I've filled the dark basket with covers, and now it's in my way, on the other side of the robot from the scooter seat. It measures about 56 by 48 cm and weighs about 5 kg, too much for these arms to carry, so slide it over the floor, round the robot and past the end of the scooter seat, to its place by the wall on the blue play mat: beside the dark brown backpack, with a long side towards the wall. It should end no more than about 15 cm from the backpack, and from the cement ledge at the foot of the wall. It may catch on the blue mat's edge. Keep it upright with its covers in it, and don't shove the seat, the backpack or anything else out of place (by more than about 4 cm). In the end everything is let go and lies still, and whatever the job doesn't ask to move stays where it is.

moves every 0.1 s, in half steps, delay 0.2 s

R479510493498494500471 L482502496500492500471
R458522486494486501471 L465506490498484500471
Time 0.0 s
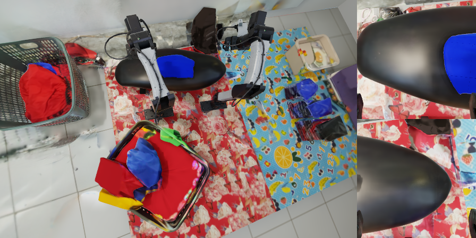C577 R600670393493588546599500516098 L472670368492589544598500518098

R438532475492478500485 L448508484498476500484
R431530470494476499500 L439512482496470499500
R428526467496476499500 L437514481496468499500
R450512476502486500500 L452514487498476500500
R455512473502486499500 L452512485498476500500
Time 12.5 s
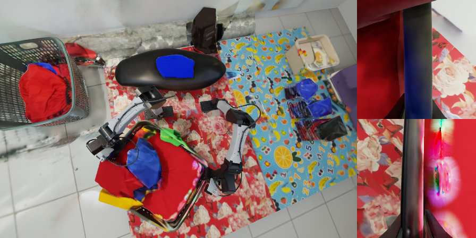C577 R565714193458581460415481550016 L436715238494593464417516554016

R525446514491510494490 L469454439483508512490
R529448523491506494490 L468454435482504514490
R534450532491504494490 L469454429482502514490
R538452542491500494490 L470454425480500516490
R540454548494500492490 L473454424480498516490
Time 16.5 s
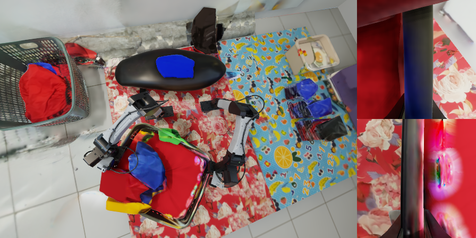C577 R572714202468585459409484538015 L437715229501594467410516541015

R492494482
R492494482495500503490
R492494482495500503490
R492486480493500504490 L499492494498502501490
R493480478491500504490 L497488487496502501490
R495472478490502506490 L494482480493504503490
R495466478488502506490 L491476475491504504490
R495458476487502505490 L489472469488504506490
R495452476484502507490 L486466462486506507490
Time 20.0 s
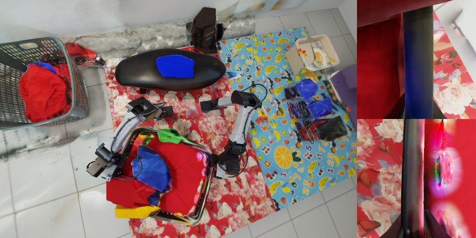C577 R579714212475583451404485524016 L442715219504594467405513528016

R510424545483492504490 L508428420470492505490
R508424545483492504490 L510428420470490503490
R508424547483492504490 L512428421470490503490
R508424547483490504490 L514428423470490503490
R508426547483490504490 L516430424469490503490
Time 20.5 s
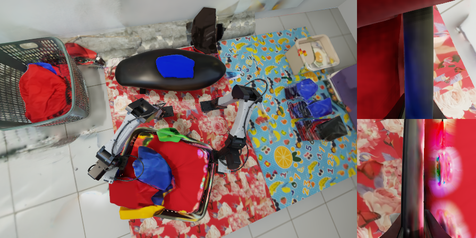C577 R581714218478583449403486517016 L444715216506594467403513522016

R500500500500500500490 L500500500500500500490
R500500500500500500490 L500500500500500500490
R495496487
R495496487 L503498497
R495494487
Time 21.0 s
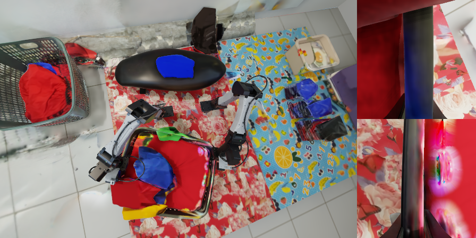C577 R582714222480583448402485514015 L445715215507594467403514518016

R495494487
R495494487
R495494487
R501490488 L509498496
R507484489496504501490 L517496496
R512480493496504501490 L524494493
R518474494494506501490 L532494493499502498490
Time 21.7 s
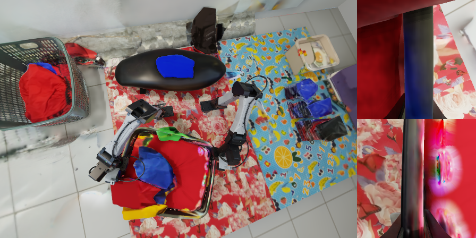C577 R582714222480584449402486514015 L445715215507594467403514518016

R521472499494506501490 L539492491
R526470504494504501490 L543492490501500496490
R528472511494502499490 L546492486501496496490
R528472519494500499490 L549490483501494496490
R531472528494498499490 L552490481501494496490
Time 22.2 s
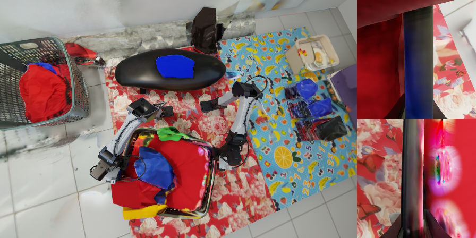C577 R583714222479584449402485515015 L446715215506594466403513519016

R535474535494496499490 L556490478499492496490
R536474541495494497490 L559490477499490496490
R535474545495494497490 L558488479499490496490
R532476548495494495490 L556488478499490494490
R529476552497494495490 L556488480499488494490
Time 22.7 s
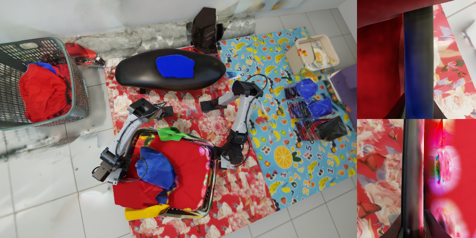C577 R585714223479583448402483513016 L448715214506594466402512517016

R527476553497494495490 L555488482499488494490
R524476555497496495490 L554486482499488494490
R524478557499496496490 L554486482499488494490
R523478559499496496490 L554486482499488496490
R523478559499494496490 L554486482499488496490
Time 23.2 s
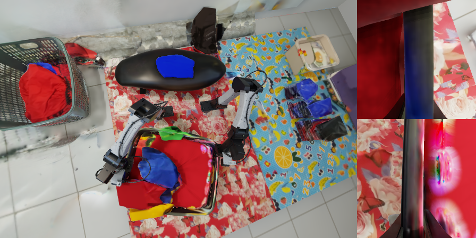C577 R588714227482582446402484509016 L451715212507594466402512513016

R523478561499494496490 L554484482499488496490
R520478562499494496490 L555484482497488495490
R520478564501494496490 L555484482497488495490
R500500500500500500490 L500500500500500500490
R500500500
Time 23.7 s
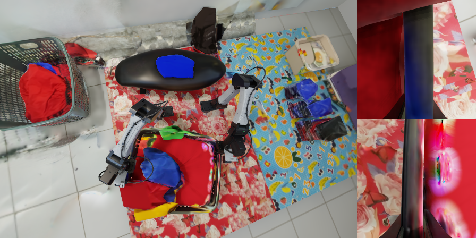C577 R591714231484582445401484505016 L455715211509594466401512509016

R499498496
R499498496
R501494502 L506498499
R504488509 L513496499
R507484516 L517496498
R509480523 L521494497
R512476529 L526494496
R514472536 L532492495
R517468541 L536490494
R520462546 L543490492
R520462554500498500490 L545490490500498498490
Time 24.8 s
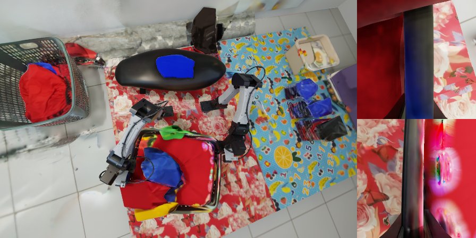C577 R591714231485582444401484504016 L456715211509593466401512508016

R521464560 L546490488500496498490
R518464564498496500490 L544488488500494498490
R500500500500500500490 L500500500500500500490
R500500500 L500500500500500500490
R494498488
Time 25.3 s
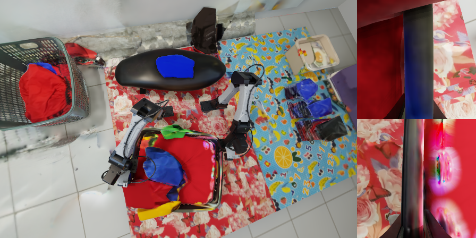C577 R594714235485582445401484502016 L458715211510593466401513506016

R494498488
R494498488
R496498489
R496498489
R496498489
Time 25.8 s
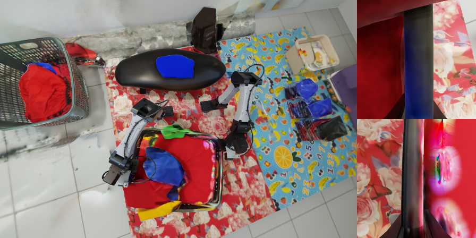C577 R594714235486583446401484502016 L459716211510593466401513506016

R498490491496498501490
R497480493
R499472494494498501490
R499464496492498500490
R499456498489498502490
R500448500489498502490
R500440502487498501490
R499434504485498501490
R498426508485496501490
R499420512484496500490
R497418520483494502490
R498416528483492502490
R498416534481490502490
R497418540481488502490
R498418536479488503490
R497418532477488503490 L496500499
R495420530475488502490 L494500499502508500490
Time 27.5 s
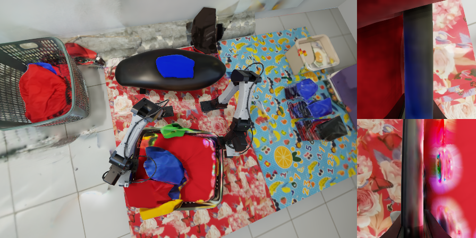C577 R594714239488585448401486499015 L460716211512593465401514503016

R493420529475488502490 L494500499502508500490
R494420527474488504490 L492498500502510500490
R492420527474488504490 L492500500502512500490
R492422527472488504490 L492498500502512500490
R492422527472488504490 L490498500502512500490
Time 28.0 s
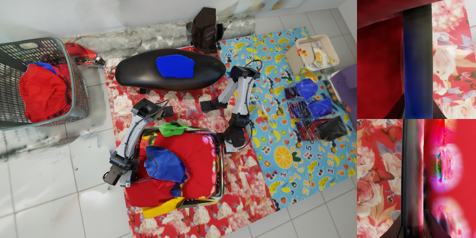C577 R593714245491585449401487495015 L460716210513593466401513499016

R492422527474488504490 L490498500502512500490
R490424526474488504490 L490498500500512500490
R490424526474488506490 L490498500500512500490
R492424527474488506490 L490498500500512500490
R492424525474488506490 L490498500500512500490
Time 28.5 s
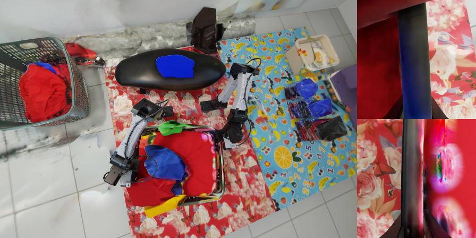C577 R592714250494585448401488491015 L461716210513593466401513499017

R492426525472488506490 L490498500500512500490
R494426517472490506490 L490498500500512500490
R494426515472490506490 L490498500500512500490
R495426513474490506490 L490498498500510500490
R495426513472490506490 L490498498500510500490
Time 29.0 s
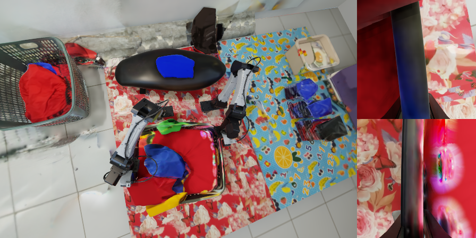C577 R591714255496585448401488487015 L461716211513593466401513500019

R497426514472490506490 L490498498500510500490
R497428514472490506490 L490498498498510500490
R497428514472490506490 L490498498498510500490
R498428508472490504490 L490498498498510500490
R501428504472492504490 L490498498498510500490
